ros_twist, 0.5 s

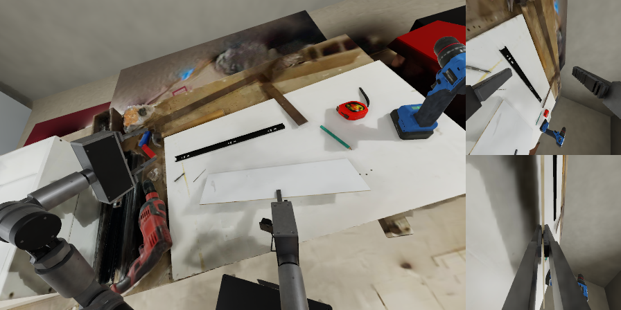R 449 -9 90, 87 20 -46, 45 10 89, 3. L 511 384 202, 81 -7 -58, 58 2 82, 92. Camera 297 -35 606, 43 31 -85, 21 -95 -23

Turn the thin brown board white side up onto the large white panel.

right_twist: {linear: {x: 0.001, y: 0.003, z: -0.023}, angular: {x: 0.00, y: 0.03, z: 0.00}}
right_gripper: {position: 0.038}
left_twist: {linear: {x: 0.000, y: 0.000, z: 0.000}, angular: {x: 0.00, y: 0.00, z: 0.00}}
left_gripper: {position: 0.092}
